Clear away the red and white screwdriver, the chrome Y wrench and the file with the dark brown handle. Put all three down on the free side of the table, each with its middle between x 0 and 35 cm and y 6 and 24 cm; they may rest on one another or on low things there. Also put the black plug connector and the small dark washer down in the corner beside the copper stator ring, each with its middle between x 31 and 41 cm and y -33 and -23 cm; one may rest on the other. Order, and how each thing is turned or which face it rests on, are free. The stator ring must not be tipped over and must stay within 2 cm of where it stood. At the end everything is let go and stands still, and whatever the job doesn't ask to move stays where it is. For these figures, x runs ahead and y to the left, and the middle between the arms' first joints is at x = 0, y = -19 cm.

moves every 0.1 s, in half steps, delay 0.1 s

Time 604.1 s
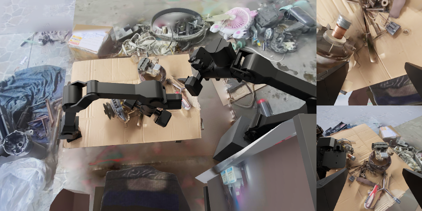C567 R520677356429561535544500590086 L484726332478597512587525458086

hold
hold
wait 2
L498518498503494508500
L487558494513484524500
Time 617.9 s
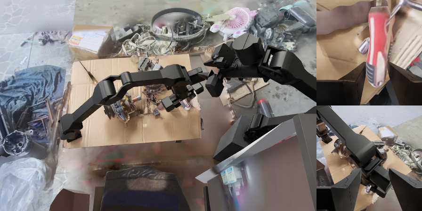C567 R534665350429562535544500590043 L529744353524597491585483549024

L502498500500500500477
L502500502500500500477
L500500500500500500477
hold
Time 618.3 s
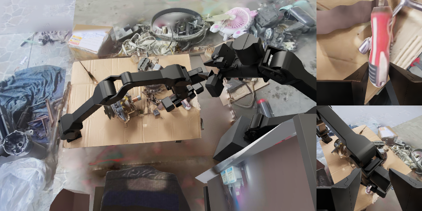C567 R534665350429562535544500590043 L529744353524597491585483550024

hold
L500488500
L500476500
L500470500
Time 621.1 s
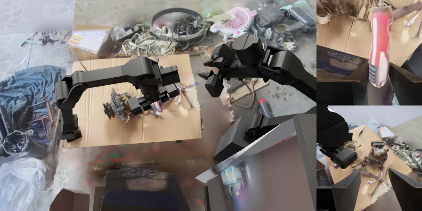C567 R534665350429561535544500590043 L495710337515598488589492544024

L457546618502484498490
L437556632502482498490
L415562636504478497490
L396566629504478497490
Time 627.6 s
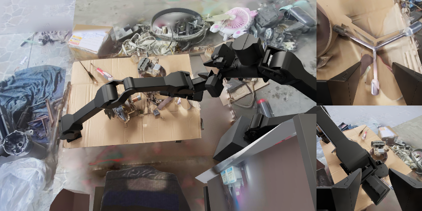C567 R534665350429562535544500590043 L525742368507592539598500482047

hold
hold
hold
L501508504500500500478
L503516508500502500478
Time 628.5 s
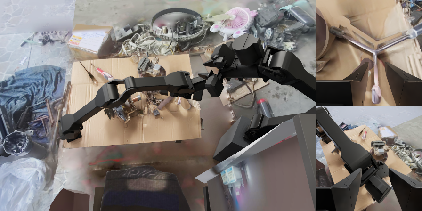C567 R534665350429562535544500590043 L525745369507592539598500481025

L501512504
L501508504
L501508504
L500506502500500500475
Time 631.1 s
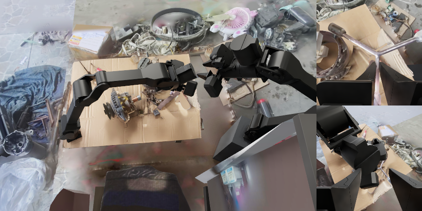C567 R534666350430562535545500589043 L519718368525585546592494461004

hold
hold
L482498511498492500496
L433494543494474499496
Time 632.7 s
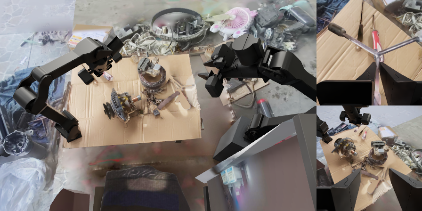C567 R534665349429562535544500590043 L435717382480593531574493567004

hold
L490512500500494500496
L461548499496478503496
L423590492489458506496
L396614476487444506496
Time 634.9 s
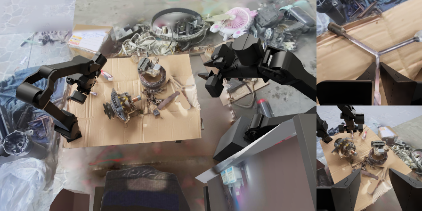C567 R534665349429562535544500590043 L408748372465593507533505594006

L500500500500500498518
L502496500
L504484497
L506476497
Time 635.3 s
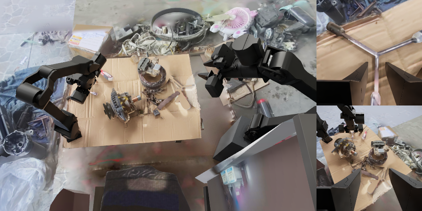C567 R534665349429562535544500590043 L408747373466594508533504594026

L506470497
L504480499
L504480499500500500524
L504476499500500500524
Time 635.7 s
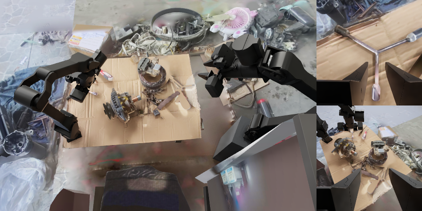C567 R534665349429562535544500590043 L409743372465594507533505594032

L506470499500498500512
L506472497
L506470497
L504480499
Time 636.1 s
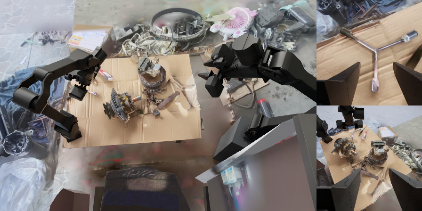C567 R534665349429562535544500590043 L410737372465593507532505594050

L504490499
hold
hold
hold
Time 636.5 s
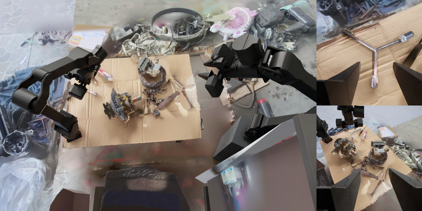C567 R534665350429562535544500590043 L410735372465593507532505594050

hold
R494504501498500500500
R478516504491504496500
R459536508482508491500
R438554507473512487500
R424574508468516483500
R413592504468520479500
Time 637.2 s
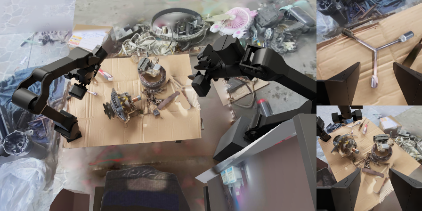C567 R522675351437572529552511585043 L410735372465593507532505595050

R410612498467524474500
R413624490466528472500
R419636482470530471500
R429644477474530470500
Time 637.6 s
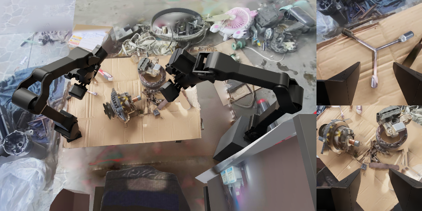C567 R505700350458588521569516570043 L410735372465593507532505595050

R440644474478530469500
R454638472482528471500
R466626472489526474500
R479608473494522477500
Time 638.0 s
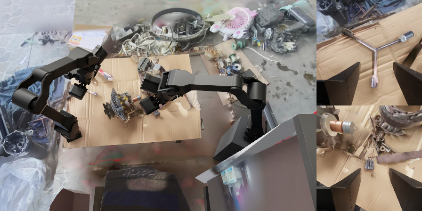C567 R495729344481597516584508554043 L410735372465593507532505595050

R488580480497516484500
R495546487498510490500
R499520496
hold
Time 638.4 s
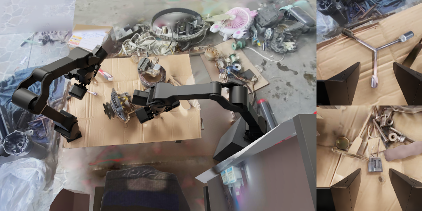C567 R493740341490598516588501547043 L410735372465593507532505595050

hold
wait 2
R499506504
R499512508500502500500
R499518508
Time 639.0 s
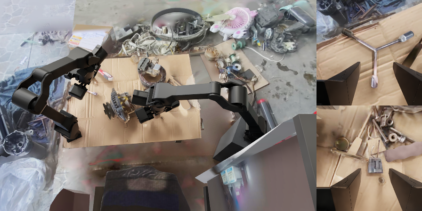C567 R493741342490598516589501546043 L410735372465593507532505595050

R499520504
R498518502
R498514502
R498510502
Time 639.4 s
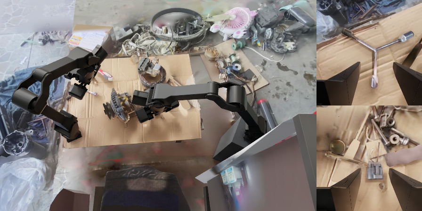C567 R493745343490598516589501546043 L410735372465593507532505595050

R500506500500500500460
R502504500500500500460
R502502500500500500473
R500500500500500500479
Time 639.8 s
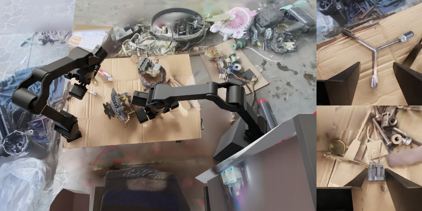C567 R493745343490598516589502546023 L410735372465593507532505595050

R502488500500500500479
R502476502500500500479
R500468500
R500468500
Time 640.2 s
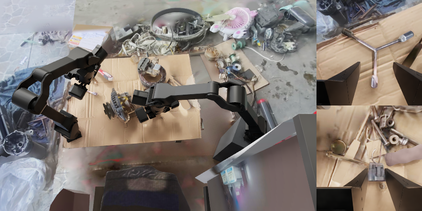C567 R493742343490598516589501546022 L410735372465593507532505595050

R502472500
R500484500
R500494500
hold
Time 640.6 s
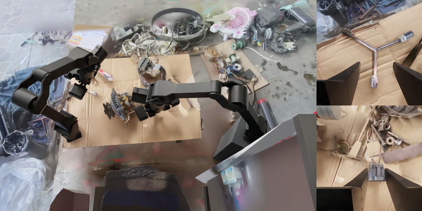C567 R493738343490598516589502546022 L410735372465593507532505595050

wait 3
R506498513498500498490
R530496543493500495490
R560490581488500492490
R588486604484498491490
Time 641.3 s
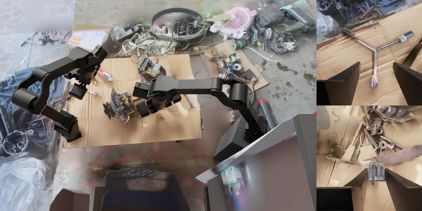C567 R499737351493599512589501545022 L410735372465593507532505595050

R610482610480498491490
R625480605479498494490
R626480589477500498490
R614482568480500502490
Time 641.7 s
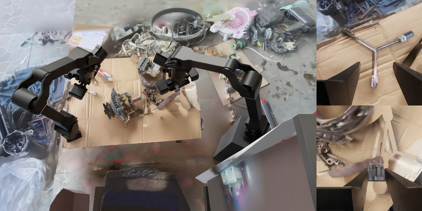C567 R522733373497600497589504546022 L410735372465593507532505595050

R590486545484500503490
R555490522491500504490
R521496506
hold
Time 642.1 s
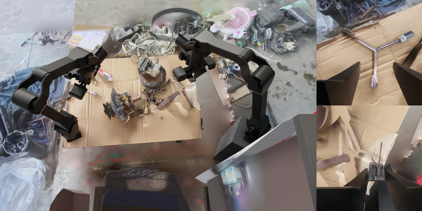C567 R535731379495599489589510545022 L410735372465593507532505595050

hold
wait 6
R483512542511496502490
R456542634532492506490
R442564704548490509490
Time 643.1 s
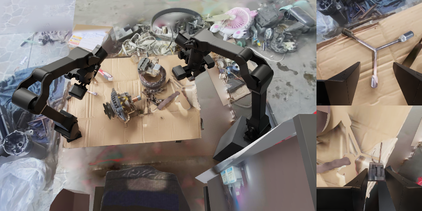C567 R532733385493600494588509546022 L410735372465593507532505595050

R458554679544494506490
R481526585521498502490
R495506519
hold
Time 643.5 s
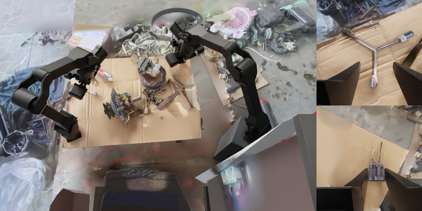C567 R525742411490598515586501551022 L410735372465593507532505595050

hold
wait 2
R500508500
R500516500
R500514500
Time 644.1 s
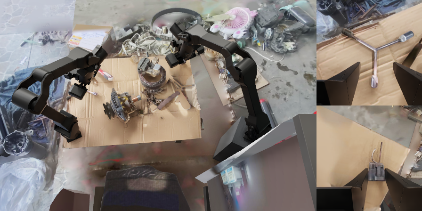C567 R525743411490598515586501551022 L410735372465593507532505595050

R500510500
R498508500
R498504500500500500521
R500502500500500500521
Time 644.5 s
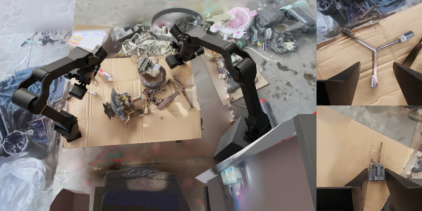C567 R525745411490598515586501551023 L410735372465593507532505595050

R500500500500500500519
R500498500
R500486500
R500476498
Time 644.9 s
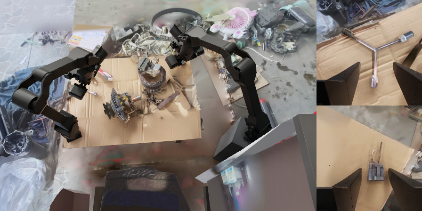C567 R525745411490598515586501551041 L410735372465593507532505595050

R502470498
R502470498
R502472498
R502482500
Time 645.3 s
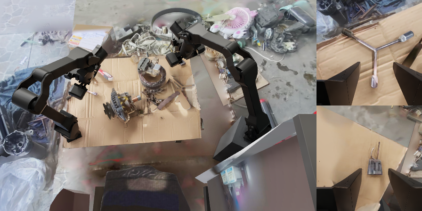C567 R526739411490598515586501551041 L410735372465593507532505595050

R500492500
hold
hold
R491474463498492500500
R482428391491476498500
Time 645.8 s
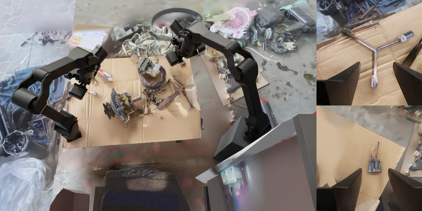C567 R526737410490598515585501552041 L410735372465593507532505595050

R484416371489472498500
R494452424493484497500
R501492484
R501502504
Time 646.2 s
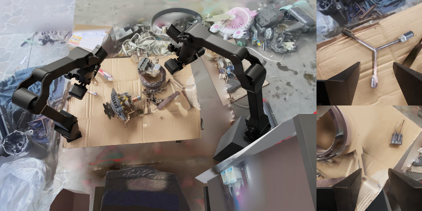C567 R523726392489599509578503563041 L410735372465593507532505595050

hold
hold
R489506486500496500500
R460518450498484498500
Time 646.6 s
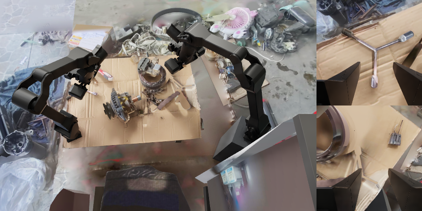C567 R522726392489599508577503563041 L410735372465593507532505595050

R429532401495468495500
R411542358495456493500
R413552327494450491500
R430554318494448489500
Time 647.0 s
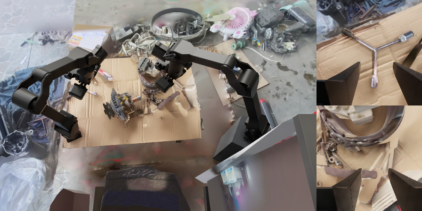C567 R507734366492600503557502582041 L410735372465593507532505595050

R452548326496452489500
R474538358499462492500
R488524413499476496500
R496510466500492498500
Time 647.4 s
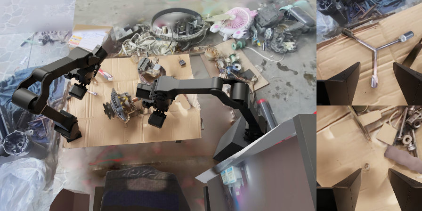C567 R500741338498600499534502594041 L410735372465593507532505595050

R499502496
hold
hold
hold
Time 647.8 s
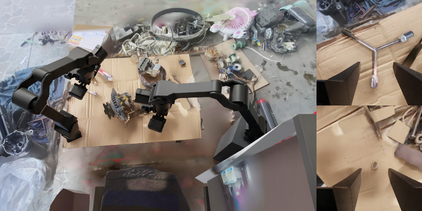C567 R500742336498600499533501594041 L410735372465593507532505595050

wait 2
R498510500500498500484
R498518502500500500484
R498524502500500498494
R499516504500500500508
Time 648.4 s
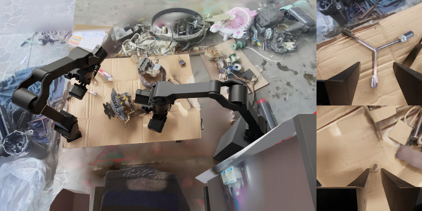C567 R500745336499600499533501594027 L410735372465593507532505595050

R500512502
R500512500
R502510500
R500504500
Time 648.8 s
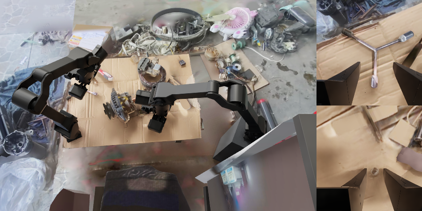C567 R500747336498600499533501594026 L410735372465593507532505595050

R500502500500500498475
R500502500500500498475
R500502500500500500489
R500502500500500500492
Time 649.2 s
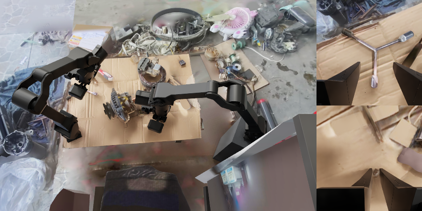C567 R500747336498600499533501594009 L410735372465593507532505595050

R502490500500500500492
R500476500500500500492
R500470500
R500466500
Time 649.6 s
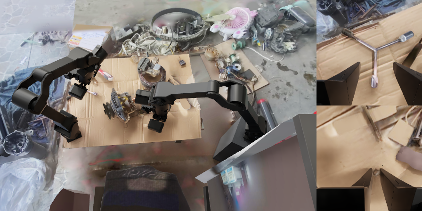C567 R500745336499600499533501594009 L410735372465593507532505595050

R500470500
R500484500
R500494500
hold
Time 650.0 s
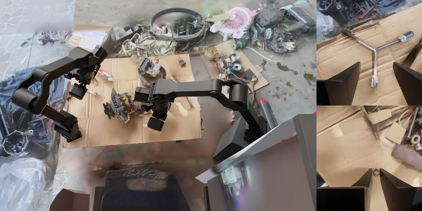C567 R500740336499600499533501594009 L410735372465593507532505595050

hold
R502496522
R511482579501506504492
R529468647503510506492
R554458691505514507492
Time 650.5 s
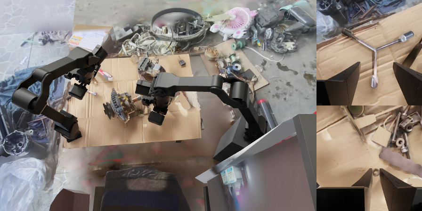C567 R502737351496600500537502593009 L410735372465593507532505595050

R575456696507514507492
R581460666509512504492
R560474605506506501492
R526488542
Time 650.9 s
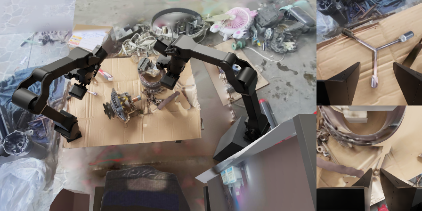C567 R516730384494600505544498590009 L410735372465593507532505595050

R505496505
hold
hold
hold
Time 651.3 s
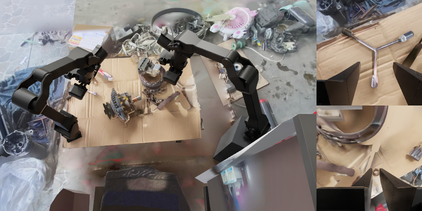C567 R517729385494600505543498590009 L410735372465593507532505595050

hold
R517528538498504498492
R555580602490510492492
R575598618488512490492
R548558564493506493492
R511514514
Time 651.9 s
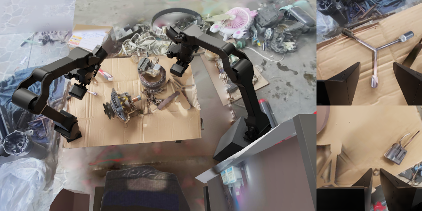C567 R528744402499600499549502587009 L410735372465593507532505595050

R494498499
hold
hold
hold
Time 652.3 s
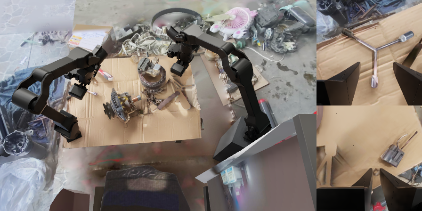C567 R527743402499600499549501587009 L410735372465593507532505595050

hold
R500510500
R500520498
R500518500
R500514500
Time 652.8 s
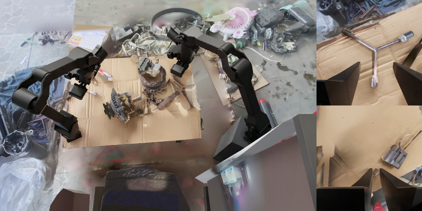C567 R527746402499600499549502587009 L410735372465593507532505595050

R500506500500500502517
R500502500500500500517
R500498502500500500515
R500494502
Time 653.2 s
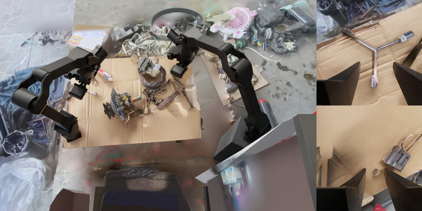C567 R527747402499600499549502587027 L410735372465593507532505595050

R500486500
R500474500
R500468500
R500478502
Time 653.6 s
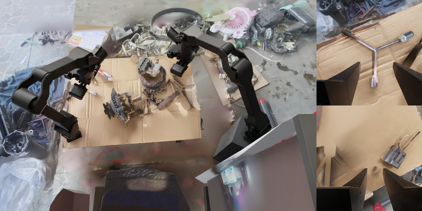C567 R527743401499600498549502587024 L410735372465593507532505595050

R500478500500500500526
R500474500500500500526
R500468500502500500514
R500468500
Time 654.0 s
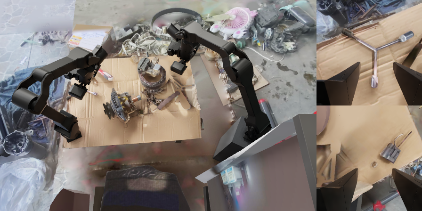C567 R527739401499600499549502587053 L410735372465593507532505595050

R500470502
R500478502
R500488502
hold
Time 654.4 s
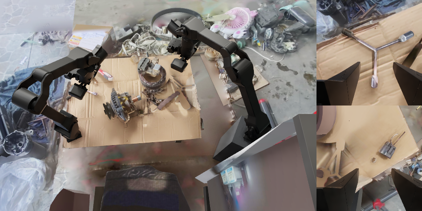C567 R527733402499600499548501587051 L410735372465593507532505595050

hold
hold
hold
hold
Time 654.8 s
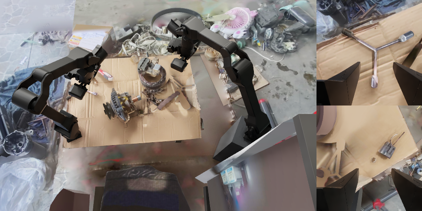C567 R527733402499600499548501587051 L410735372465593507532505595050

hold
hold
hold
hold
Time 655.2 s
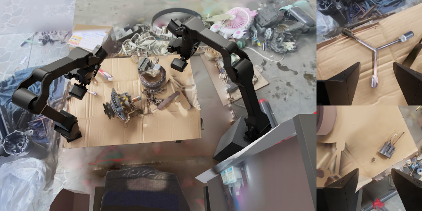C567 R527733402499600499548501587051 L410735372465593507532505595050

hold
hold
hold
hold
